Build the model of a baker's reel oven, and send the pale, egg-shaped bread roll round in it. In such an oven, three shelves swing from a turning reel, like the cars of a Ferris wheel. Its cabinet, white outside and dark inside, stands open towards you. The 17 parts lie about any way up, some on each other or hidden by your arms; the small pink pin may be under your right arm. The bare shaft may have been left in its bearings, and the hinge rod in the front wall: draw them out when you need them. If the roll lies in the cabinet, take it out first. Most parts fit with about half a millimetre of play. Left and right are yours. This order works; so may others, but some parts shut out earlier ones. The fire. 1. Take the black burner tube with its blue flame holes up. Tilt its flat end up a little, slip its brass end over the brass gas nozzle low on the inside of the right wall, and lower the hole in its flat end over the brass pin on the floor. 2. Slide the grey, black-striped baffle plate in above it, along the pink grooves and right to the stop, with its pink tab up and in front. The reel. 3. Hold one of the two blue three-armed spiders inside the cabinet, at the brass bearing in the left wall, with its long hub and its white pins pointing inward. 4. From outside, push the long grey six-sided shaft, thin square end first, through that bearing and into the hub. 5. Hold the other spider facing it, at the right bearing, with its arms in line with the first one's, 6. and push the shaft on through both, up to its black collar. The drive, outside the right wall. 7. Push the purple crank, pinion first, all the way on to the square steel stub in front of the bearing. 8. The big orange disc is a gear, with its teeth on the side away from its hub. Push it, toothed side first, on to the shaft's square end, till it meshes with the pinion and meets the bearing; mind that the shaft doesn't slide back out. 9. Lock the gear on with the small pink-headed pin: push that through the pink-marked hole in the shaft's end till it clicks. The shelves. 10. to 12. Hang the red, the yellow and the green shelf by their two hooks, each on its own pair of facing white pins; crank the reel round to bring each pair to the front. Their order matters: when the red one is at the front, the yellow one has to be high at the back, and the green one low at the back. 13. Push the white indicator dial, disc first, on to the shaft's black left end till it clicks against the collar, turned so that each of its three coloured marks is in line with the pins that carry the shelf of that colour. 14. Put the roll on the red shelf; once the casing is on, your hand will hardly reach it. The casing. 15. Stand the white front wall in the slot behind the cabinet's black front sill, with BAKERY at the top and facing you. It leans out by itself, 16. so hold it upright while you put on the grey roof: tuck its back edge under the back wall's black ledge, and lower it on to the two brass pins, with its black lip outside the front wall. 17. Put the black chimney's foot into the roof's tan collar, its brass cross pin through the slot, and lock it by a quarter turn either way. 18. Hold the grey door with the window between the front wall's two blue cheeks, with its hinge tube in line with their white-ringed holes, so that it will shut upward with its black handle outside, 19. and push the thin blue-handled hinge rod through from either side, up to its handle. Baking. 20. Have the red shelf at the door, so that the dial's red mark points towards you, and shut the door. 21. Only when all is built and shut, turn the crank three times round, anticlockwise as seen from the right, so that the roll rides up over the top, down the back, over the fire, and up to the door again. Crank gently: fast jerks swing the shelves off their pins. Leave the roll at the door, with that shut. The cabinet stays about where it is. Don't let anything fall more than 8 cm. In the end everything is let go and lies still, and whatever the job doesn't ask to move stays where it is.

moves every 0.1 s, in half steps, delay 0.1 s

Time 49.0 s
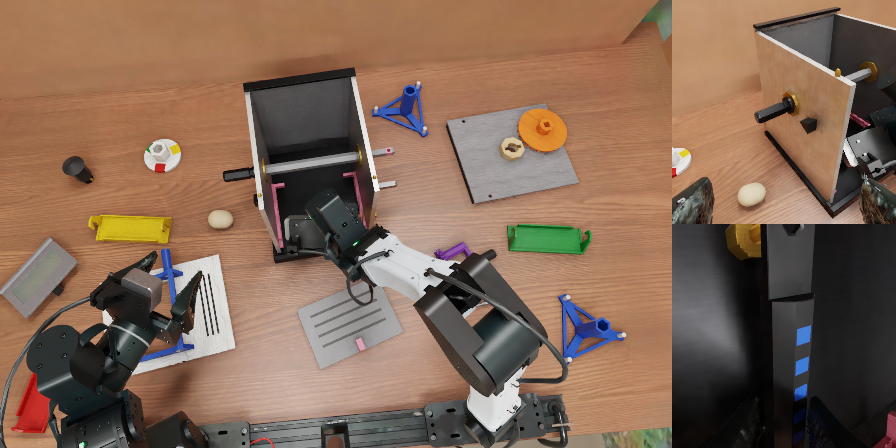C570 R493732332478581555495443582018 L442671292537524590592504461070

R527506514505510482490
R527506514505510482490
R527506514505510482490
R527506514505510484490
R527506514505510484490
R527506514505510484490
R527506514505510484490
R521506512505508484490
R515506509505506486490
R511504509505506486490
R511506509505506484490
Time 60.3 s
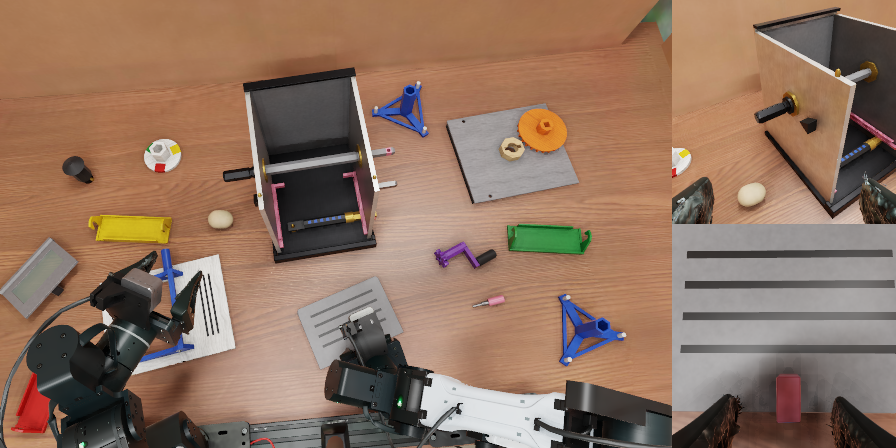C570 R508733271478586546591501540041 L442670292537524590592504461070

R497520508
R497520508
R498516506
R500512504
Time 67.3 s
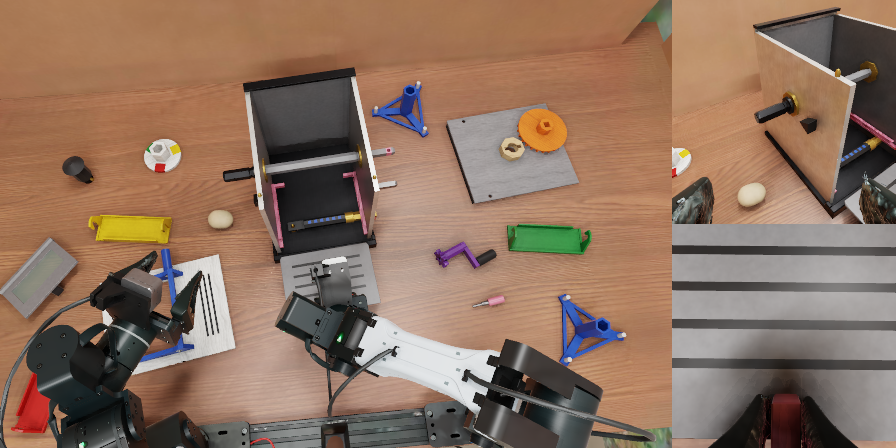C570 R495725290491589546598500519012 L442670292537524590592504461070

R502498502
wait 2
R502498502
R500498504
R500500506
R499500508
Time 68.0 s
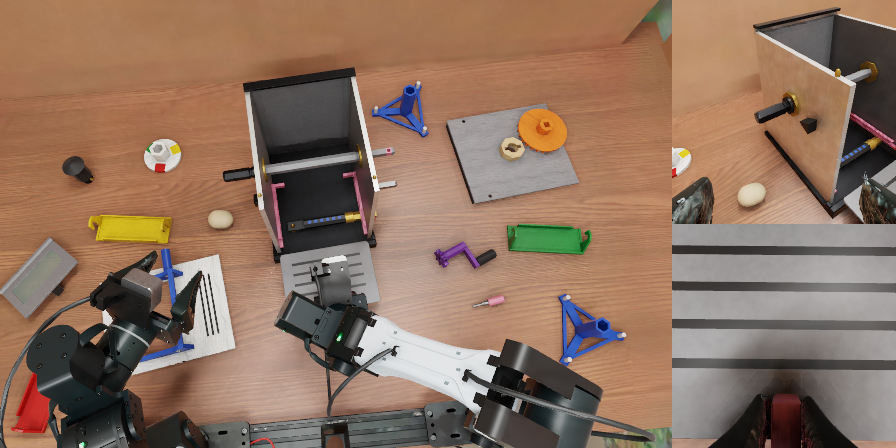C570 R495725290492588546598500518012 L442670292537524590592504461070

R499502510
R497502514
R495502514
R493500512
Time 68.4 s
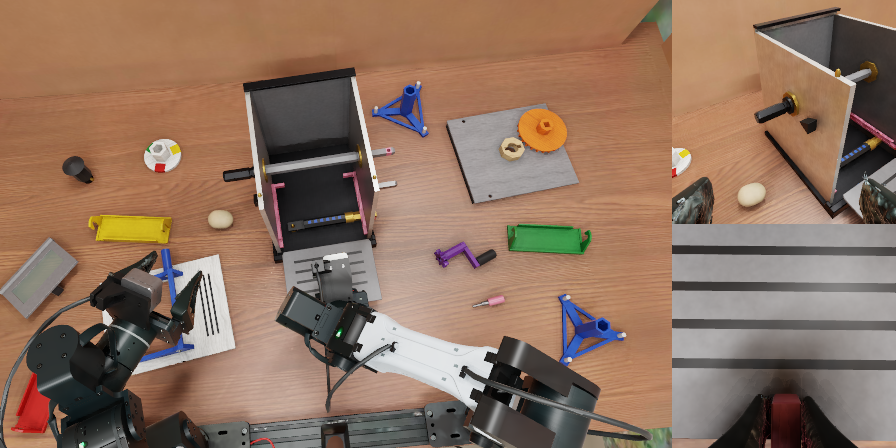C570 R496726292493588546599499517012 L442670292537524590592504461070

R493498508502498502490
R491498507
R494500506
R494500504
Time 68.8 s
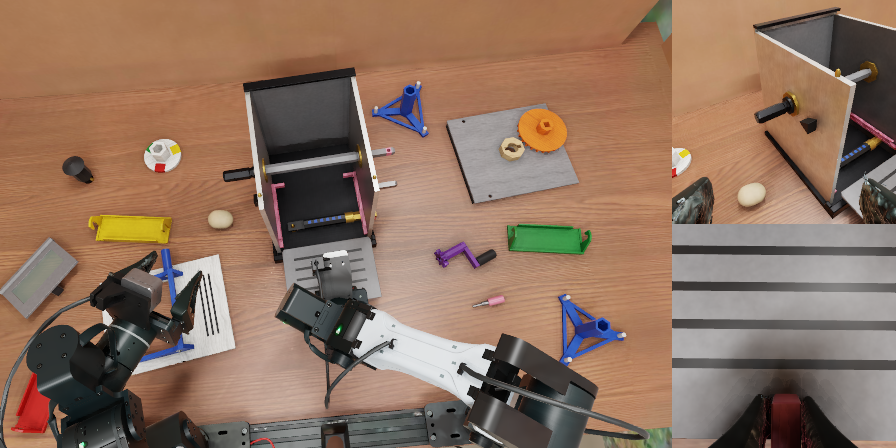C570 R496726293493588547599499517012 L442670292537524590592504461070

R494498504
R496498502
R494498502
R494498504
R494498502
R494498502
R494498502
R494498504
R494498504
R496498502
R496498502
R496498502
R496498502
R496498502
R496498502
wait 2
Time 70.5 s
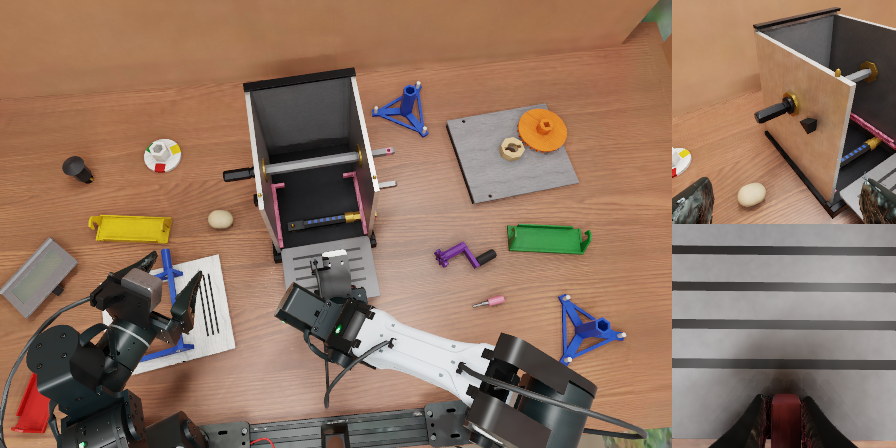C570 R495726293493588547598499517012 L442670292537524590592504461070

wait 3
R500500502
R500502504
R497502510
R497502512
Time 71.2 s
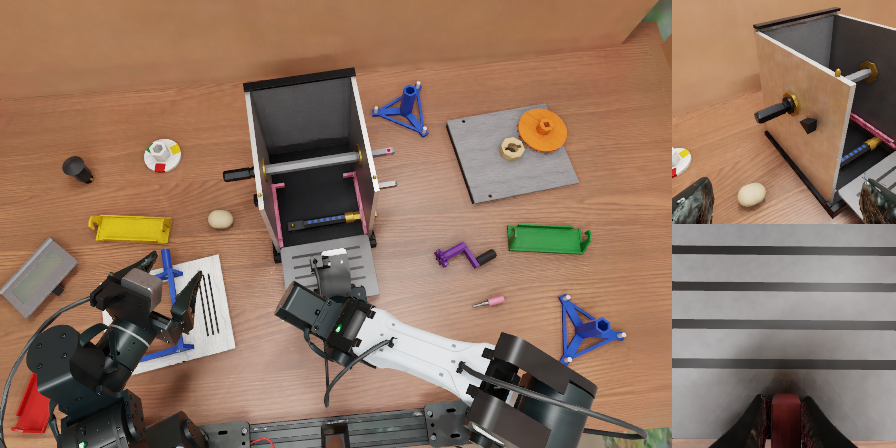C570 R495726294492588547598499517012 L442670292537524590592504461070

R497504512
R497506510
R498508506
R498510504
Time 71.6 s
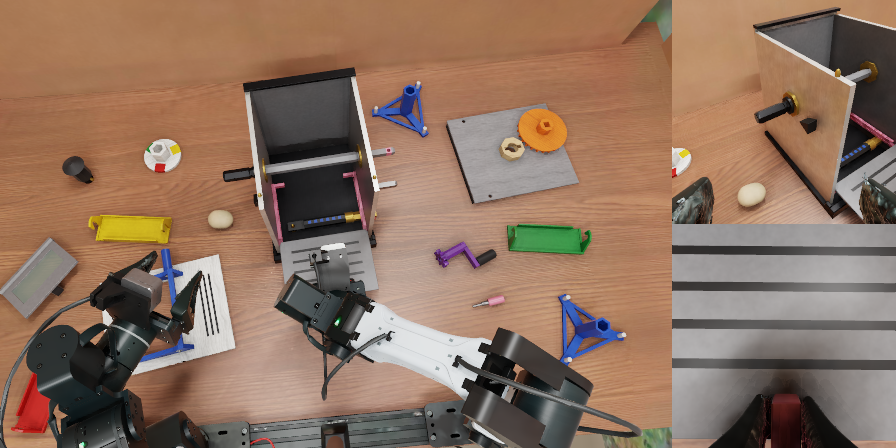C570 R494726297492587548599499517012 L442670292537524590592504461070

R498510504
R498510506
R497506510
R497504510
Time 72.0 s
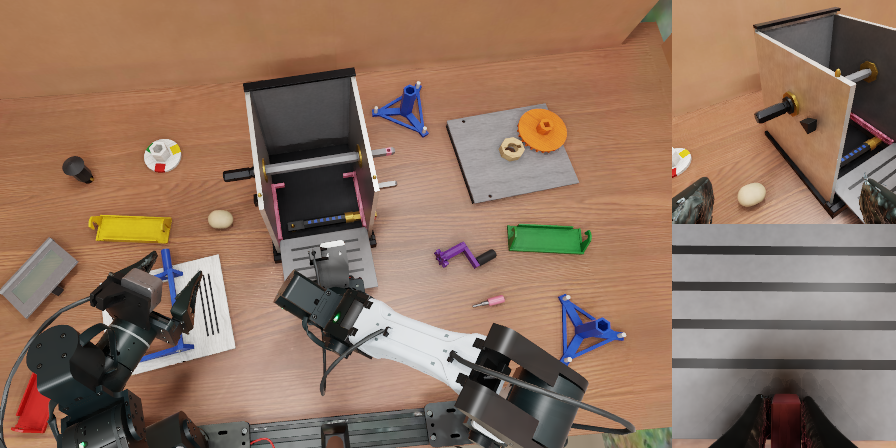C570 R494727298492587548599499517012 L442670292537524590592504461070

R497504512
R497502514
R497502514
R497502514
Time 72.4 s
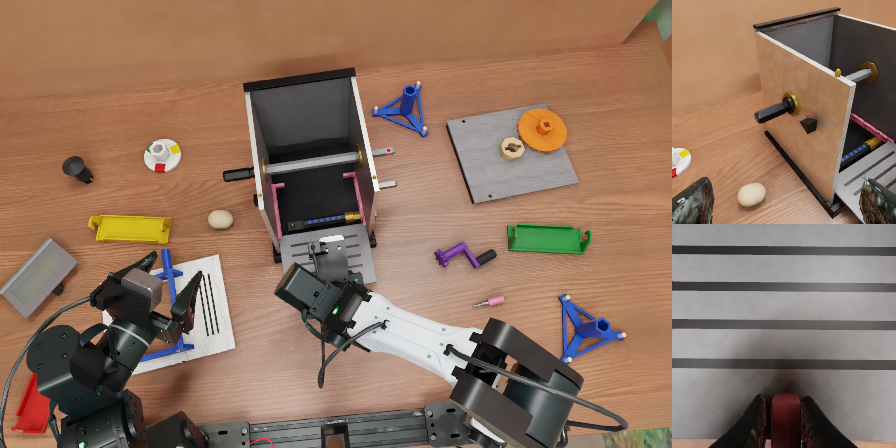C570 R494727300492588547599499517012 L442670292537524590592504461070

R497502514
R495500514
R497500512
R497500510
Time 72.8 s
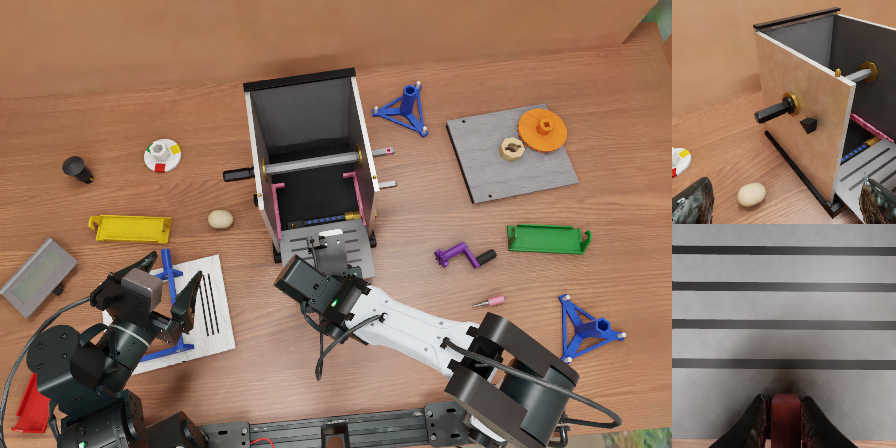C570 R493727303492588547599499517012 L442670292537524590592504461070

R498502504
hold
hold
hold
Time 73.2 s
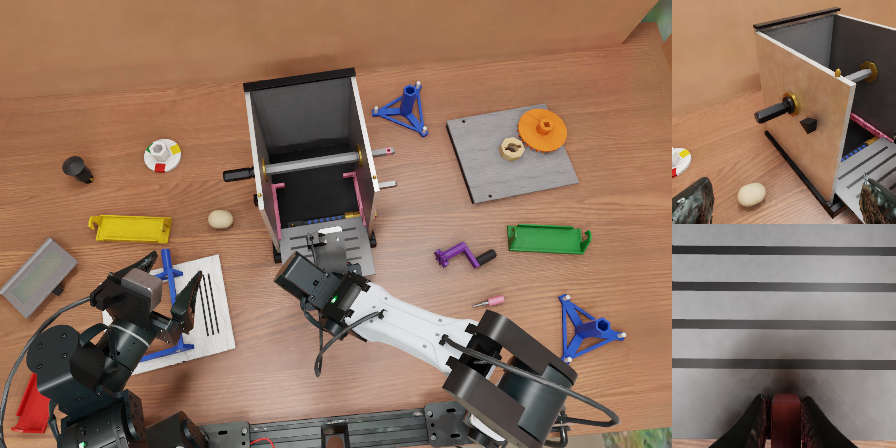C570 R493727304492588547598499517012 L442670292537524590592504461070

R498502504500500500504
R497502508
R497500514
R497500518
R497500520
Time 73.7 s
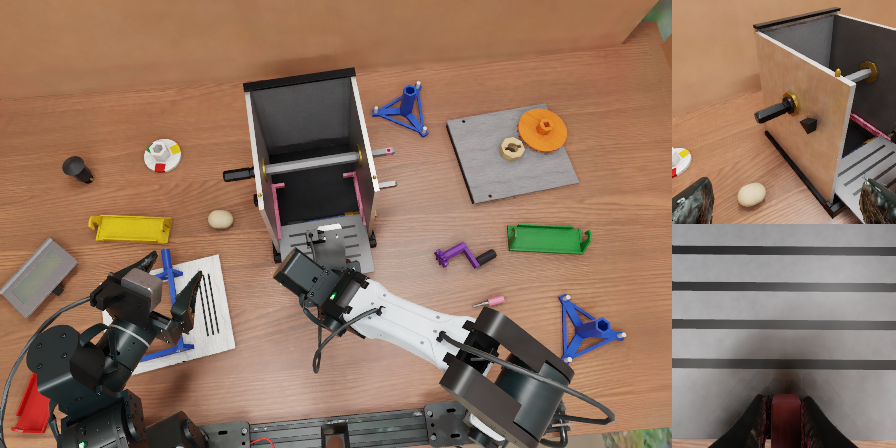C570 R493727305492588547599499517012 L442670292537524590592504461070

R496500522
R497500514
R497500518
R497500520
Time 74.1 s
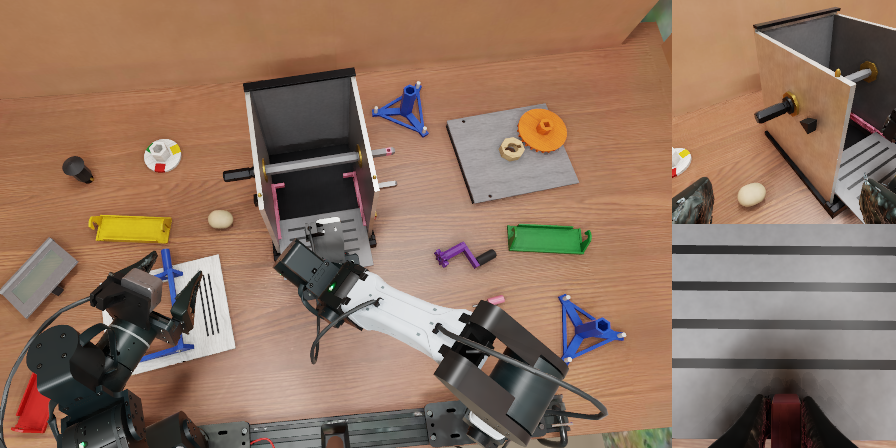C570 R492727308492588547598499517012 L442670292537524590592504461070

R494500526
R494498528
R494500524502500500500
R494498524
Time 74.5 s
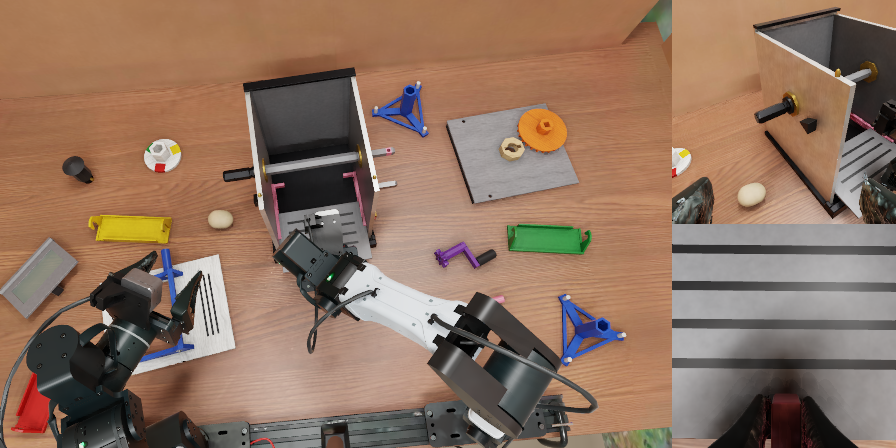C570 R492727312493588547599499517012 L442670292537524590592504461070

R497498516
R497498516
R497498518
R494498522
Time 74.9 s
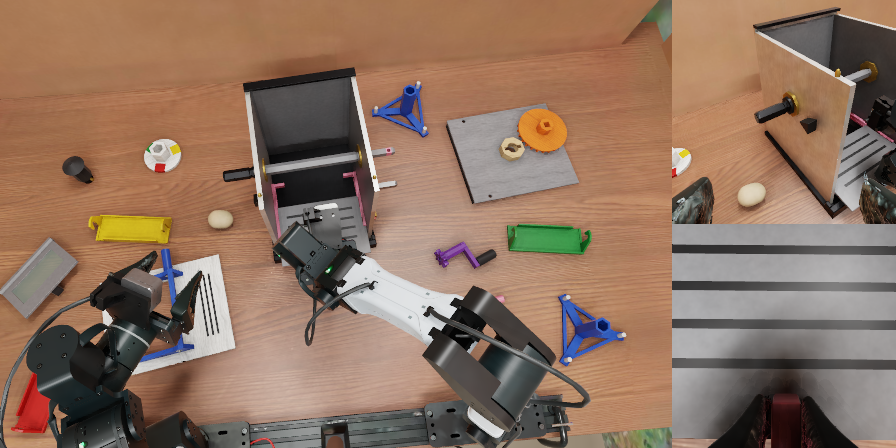C570 R491727315493588548599499517012 L442670292537524590592504461070

R494498524
R494498524
R494498524
R494498524
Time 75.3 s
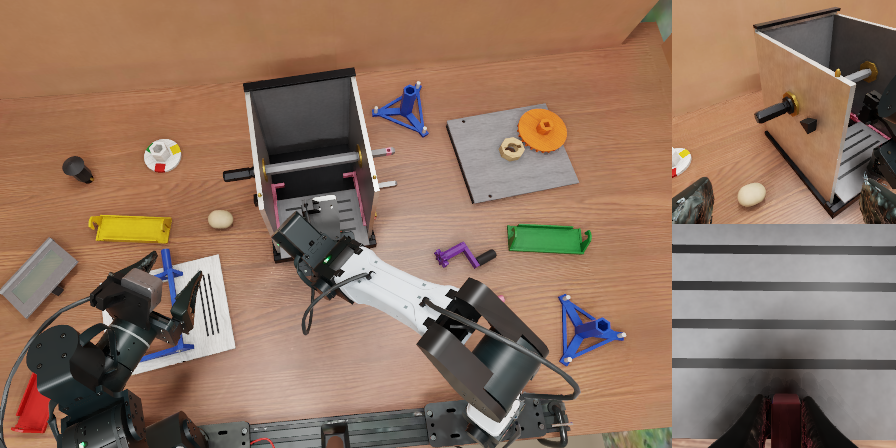C570 R490727319493587548599499517012 L442670292537524590592504461070

R494498524502498500500
R497498514
R497498514
R495498518
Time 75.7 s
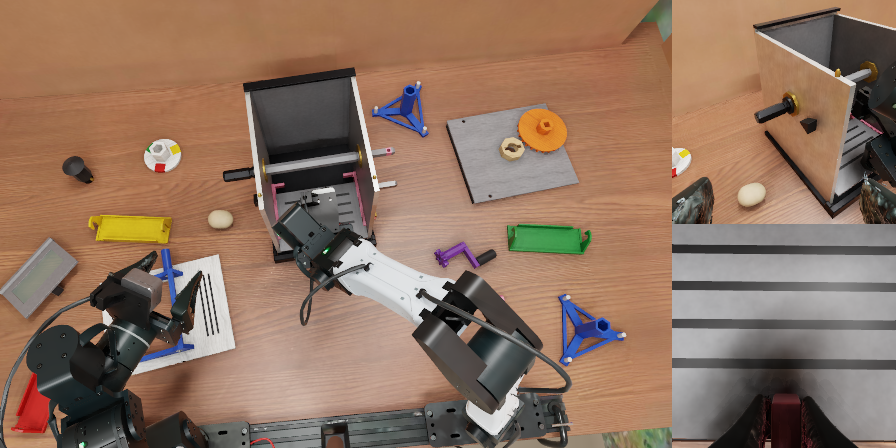C570 R490727322493587548599499517012 L442670292537524590592504461070

R494496524
R494496522
R497496514
R497494512502500500500
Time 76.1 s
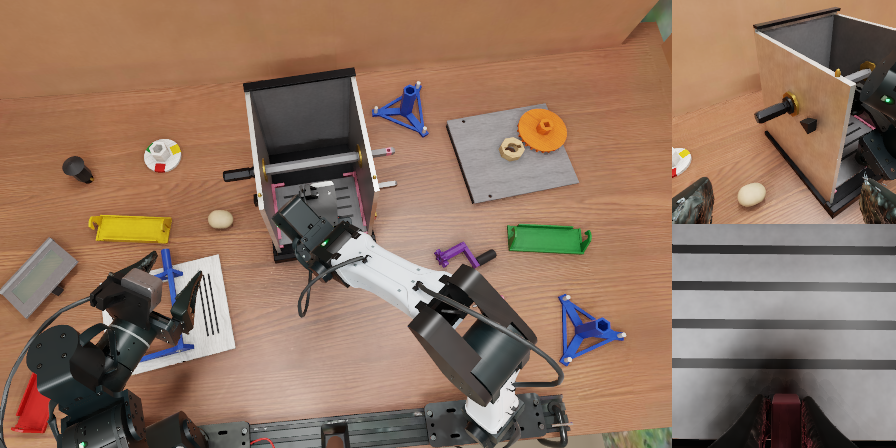C570 R489727325492587549599499517012 L442670292537524590592504461070

R497492512
R497494510
R497496508
R498498506500500500500
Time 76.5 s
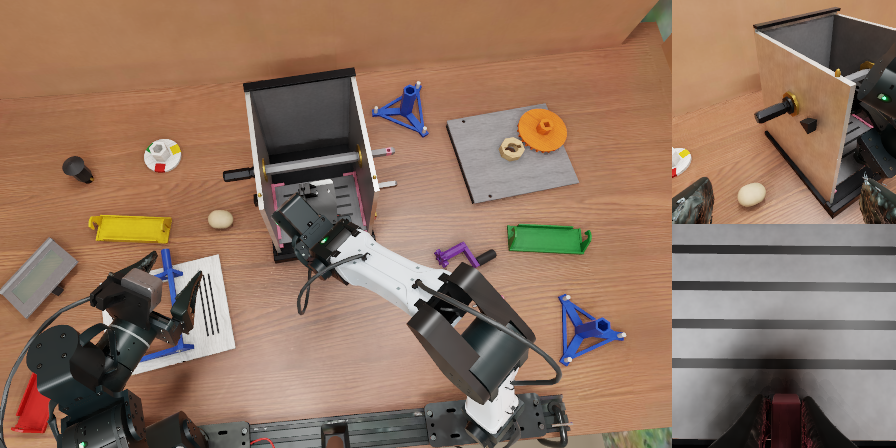C570 R489727326493587548598499517012 L442670292537524590592504461070

R496502504
R496502504
R496502504
R496502504
R496502504
R496502504
R496502504
R498502504
R498502504
R496502504500498500519
R496502504500498500519
R500502500500500500511
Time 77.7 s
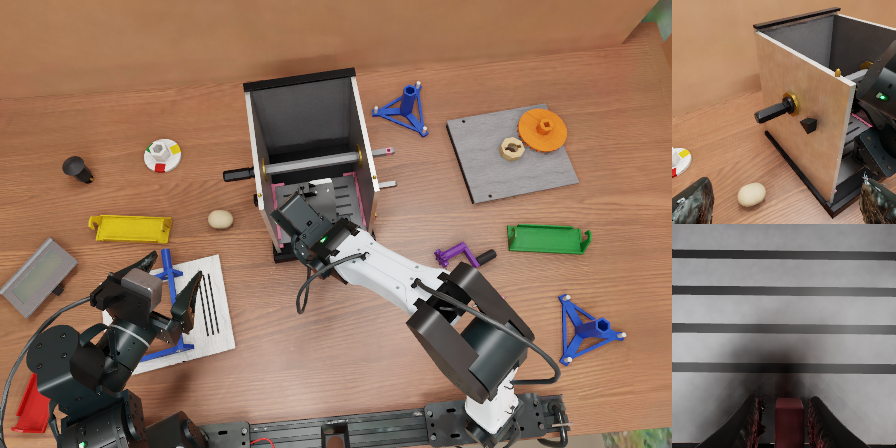C570 R488727327492587549598499517024 L442670292537524590592504461070

R506508494
R507510492
R507510492
R507510492 L500502502498498496495
R507510492 L500504504496496494495
R507510492 L499508510491494483494
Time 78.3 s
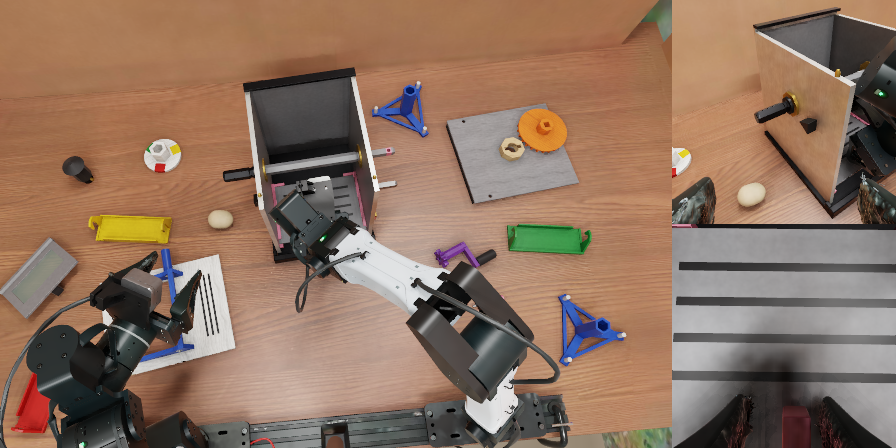C570 R488726327491586550598500518030 L442670292537524590592503461067

R507510492 L499512516486490475494
R507508488 L498520524481486464494
R509506485 L498528528475482456494
R510498475 L496534530471480452494
